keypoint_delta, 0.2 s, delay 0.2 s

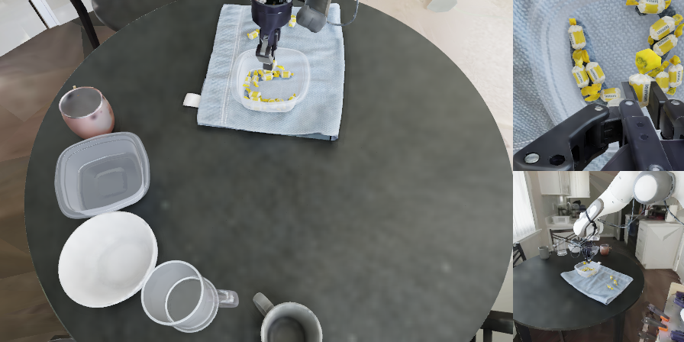R 25 552 541, 0 100 0, -26 0 -97, 15. Camera 655, 0 89 45, 100 0 0

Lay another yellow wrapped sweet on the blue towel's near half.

R503499509498499483506499513
